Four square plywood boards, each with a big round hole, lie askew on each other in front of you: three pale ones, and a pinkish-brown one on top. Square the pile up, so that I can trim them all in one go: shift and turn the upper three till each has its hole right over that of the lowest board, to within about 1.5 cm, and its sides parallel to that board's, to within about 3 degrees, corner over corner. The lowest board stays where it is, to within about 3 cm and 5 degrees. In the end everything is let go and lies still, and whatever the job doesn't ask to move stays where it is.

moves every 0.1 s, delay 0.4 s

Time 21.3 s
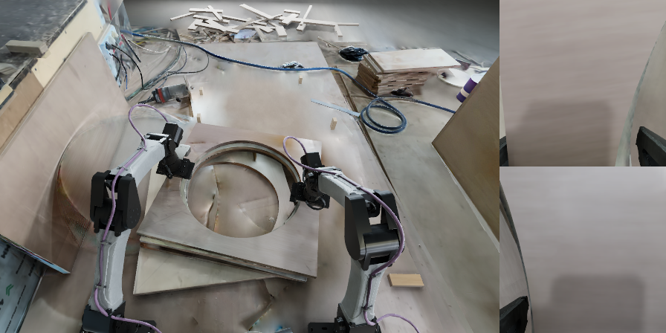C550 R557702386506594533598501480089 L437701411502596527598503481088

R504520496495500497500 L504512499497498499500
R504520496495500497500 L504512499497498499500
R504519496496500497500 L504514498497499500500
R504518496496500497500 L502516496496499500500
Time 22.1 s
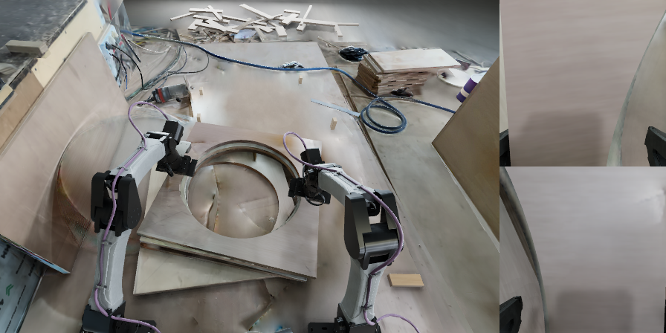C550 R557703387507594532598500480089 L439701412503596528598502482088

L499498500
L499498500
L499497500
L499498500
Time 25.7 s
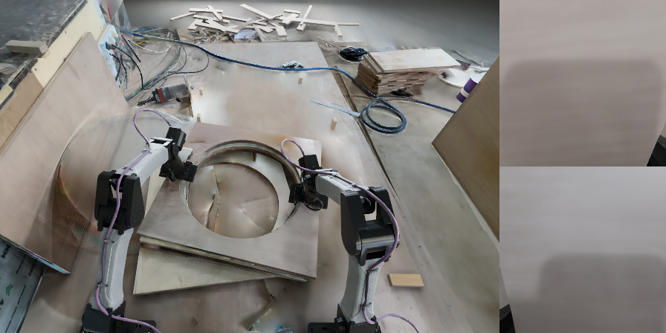C550 R557709386508595530598498480080 L438708411502597526598502482079

R500475518510500500490 L505469515510500497490
R500475518510500500490 L505469515510500497490
R500475518510500500490 L505469515510500497490
R500476517510500500490 L505469515510500497490
R500476517509500500490 L505469514510500497490
R500477517509500500490 L504470514509500497490
R492475522511498502490 L497476502505499499490
R484473527513495503490 L490483489500497500490
R477472531514493505490 L483489477495496502490
R471472533515490506490 L476490466495493503490
R465472535515487506490 L470491456494490504490
R465473535514487506490 L471491456494490504490
R462473537514486506490 L469493453493489504490
R460472538515485506490 L469494453494489505490
R461472536515486506490 L470495453494489505490
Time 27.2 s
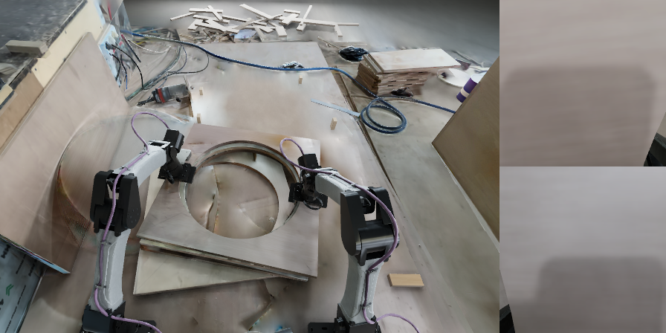C550 R556708387508595531598497483080 L436708408503596528599501485079

R458472535514485507490 L469497449493488506490
R456472535514485507490 L468498447493487506490
R458472534514486507490 L469498450493488507490
R456472533514485507490 L468499447492487507490
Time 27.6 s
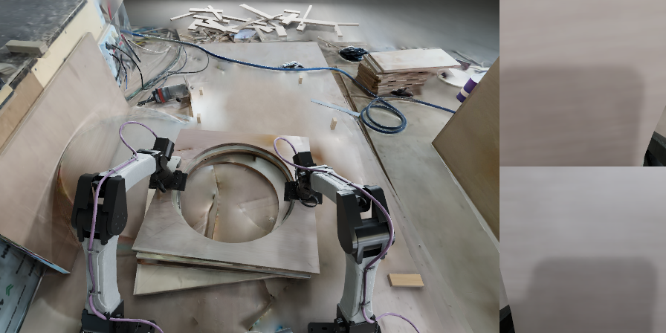C550 R551707389504595532600498493079 L429708397502596527600500495079

R455472532513485507490 L468499446492487508490
R460473531513488507490 L472499454492489508490
R462473529513490507490 L475499460492491508490
R466472527513491507490 L479499468493493508490
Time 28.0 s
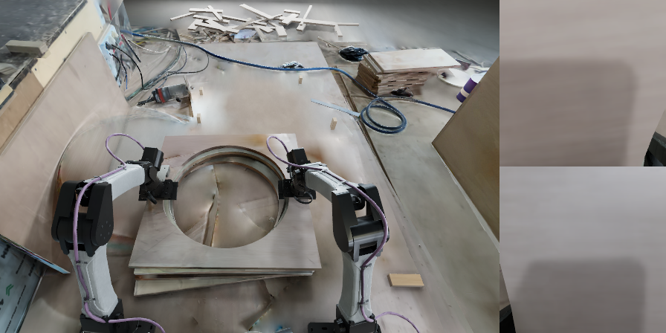C550 R544706392499594534600499505078 L422709385500596526600498507079

R471476524511493506490 L482501471492495508490
R474480521510494506490 L484502472491496509490
R481486514507496505490 L488501480493497508490
R485492510505497503490 L491500485495498507490
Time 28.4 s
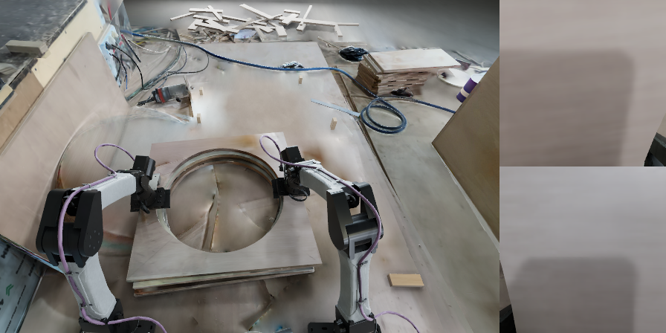C550 R539706394496594534599500512078 L419709378498597525599498514079

R488496506503498502490 L492499488496498506490
R488496506503498502490 L492499487496498506490
R491499504502498502490 L494498489497498506490
R492501502500498501490 L495498491497498506490
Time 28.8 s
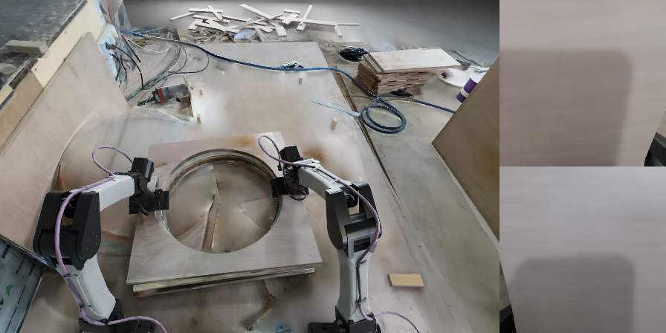C550 R539706394496594533599500513078 L418709377498597525599498515079

R494503500500499500490 L495498492498499505490
R495505498499499500490 L496497494499499505490
R497507497498499499490 L497497495499499505490
R498509495497499499490 L498497497500499504490
R500511494496499498490 L499496498500499504490
R500511494496500498490 L499496498500499504490
R500511494496499498490 L499496498500499504490
R499511494496499498490 L499496498500499504490
R499511494496499498490 L498496498500499504490
R499511494496499498490 L498496498500499504490
R499510494496499498490 L498497498500499504490
R499510494496499498490 L498497498500499504490
R499508494497500499490 L498498498500499503490
R500508494497500499490 L498498498500499503490
R499508494497500499490 L498498498500499503490
R503518488493500500490 L497510488495500501490
R507529483489501501490 L497522478489501498490
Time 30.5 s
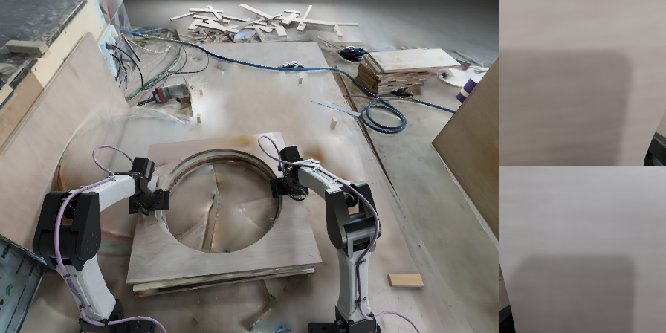C550 R539707394496594533599500513078 L418709377497597525599499514079

R507530482488501501490 L497523476488501498490
R506529482488501501514 L497522477488501498514
R506527482489501500513 L497521477489501498510
R506525481489501500510 L497518477488501498508
R506529474486501500500 L497519476487501499500
R506524471484501500500 L496514475486501499500
R506516472484500500500 L496505476485501499500
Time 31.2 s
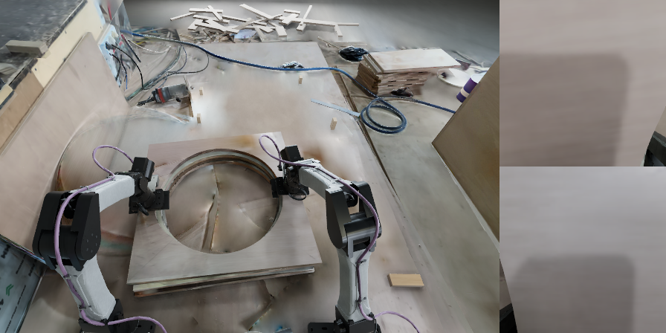C550 R539705396495593535599501513089 L419707378497596526599499514088

R506502473485500500500 L497491478486501499500
R506491473485500499500 L497481480486501499500
R507487469487500499500 L496483474487501499500
R508486465488500499500 L494490469487501499500
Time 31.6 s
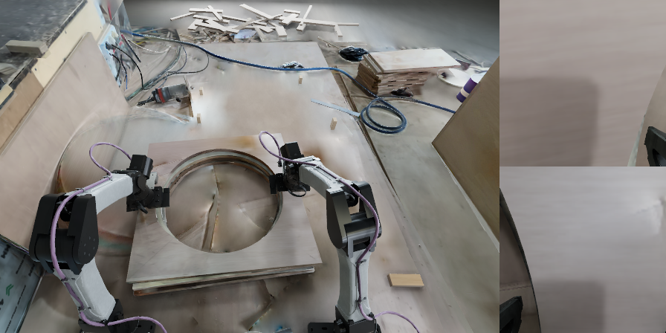C550 R538702398494593537599501513089 L419703378497596528599499514088

R510492461488500499500 L493498465487501500500
R509496463488500499500 L492500468487501500500
R512490457493500499500 L486491465492500501500
R515481450497499499500 L481482460497500502500
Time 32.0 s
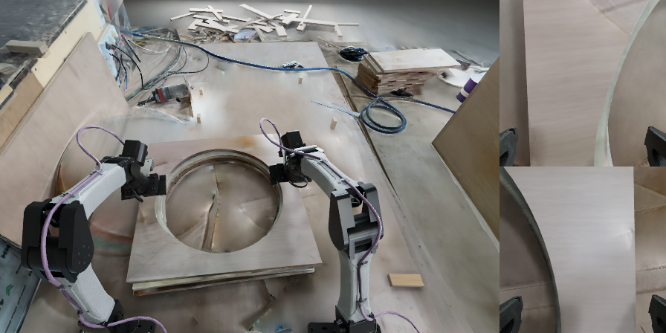C550 R538688399494591541599501513089 L419686380498594534599497514088

R519483442499499499500 L476483453500500502500
R521488443501499500500 L471493450499500503500
R515513459495499499500 L477518462492501503500
R509534474489499499500 L487535476486502502500
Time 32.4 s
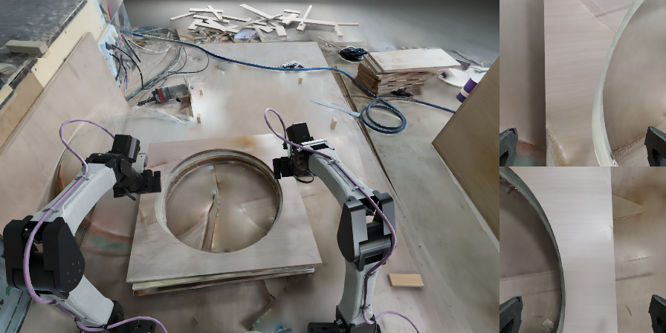C550 R541674393494588547599500512089 L418672375498591542599496514088

R504547487485499498500 L494546487482502501500
R503553487483499498500 L495548489481502500500
R503553487483499498500 L495547489481502500500
R503554487483499499500 L495546489481502500500
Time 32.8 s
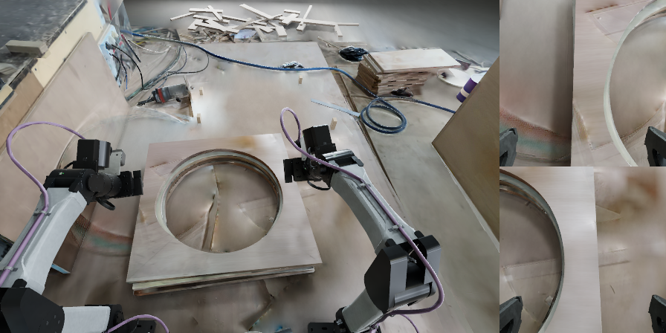C550 R545657383493579560599500513089 L412658365495583556599496515088

R502548487484499499500 L497541490483501500500
R502533489489499500500 L499528493489501499500
R500514492494499501500 L500514497494501499500
R499503495 L500505500
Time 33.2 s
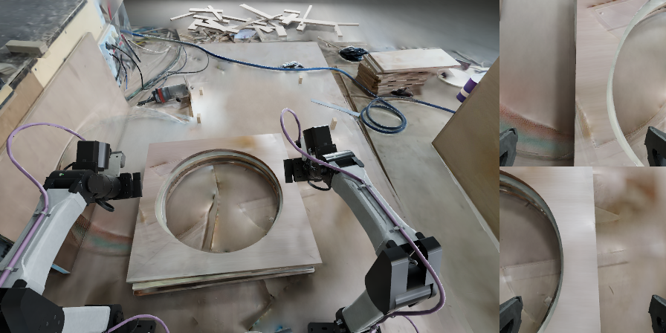C550 R546664382495584555599498513089 L411665364494588548599499515088

R499499497
R500499498 L501499502
L501498502
L500497502
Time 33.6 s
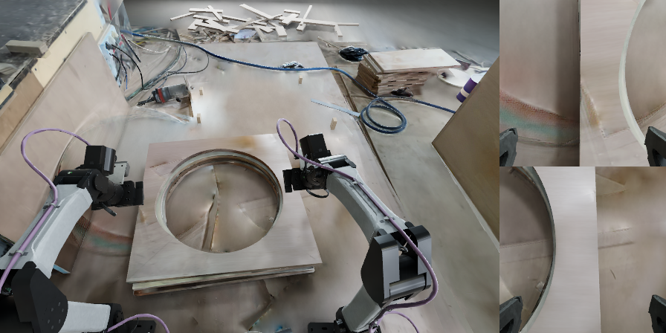C550 R546670380495587549599499513089 L411670362495591541599499514088

R500498500 L500497502
L500497502
R500498500 L500497502
R500498500 L500497502
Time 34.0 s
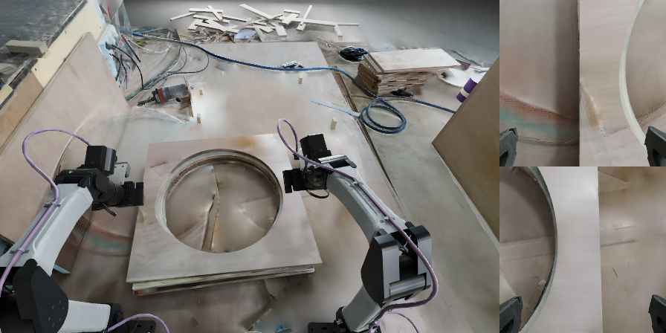C550 R546670379494588548599499514089 L411671362495591540599499514088

R500498500 L500498501
R500498500
hold
hold
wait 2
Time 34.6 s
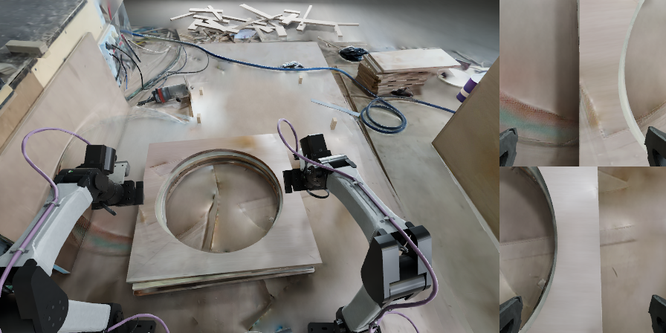C550 R546670379494588548599500514089 L411670362495591541599499514088

hold
hold
hold
hold
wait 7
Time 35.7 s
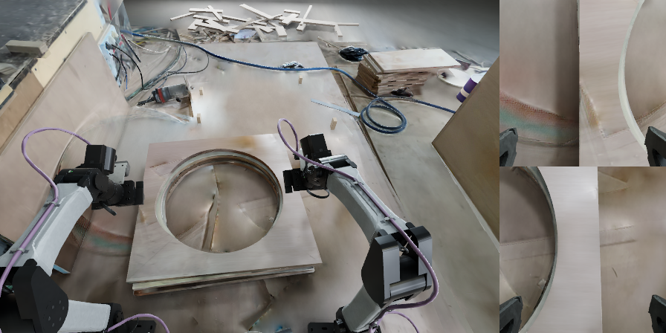C550 R546670379494588548599500514089 L411670362495591541599499514088

done
